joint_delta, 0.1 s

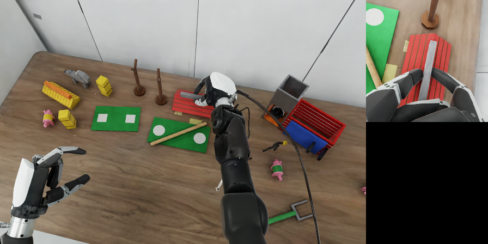R joints -58 6 -6 65 -64 7 15, 648 22 43, 0 50 -87, 98 18 11, 10, tips -6 140 175, -4 170 170, -12 129 110, -34 125 105, -51 127 109. L joints 23 13 12 -41 23 -3 -7, 313 218 196, 50 -83 -25, 66 17 74, 50, tips 56 119 171, 51 191 164, 41 132 105, 62 129 97, 78 128 96. Camera 169 -42 764, 46 10 -88, 22 -98 0

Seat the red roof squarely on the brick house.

R503500501494499500501490 L500500500500500500500499t500499500i500501500m500500500r500500500l500500500
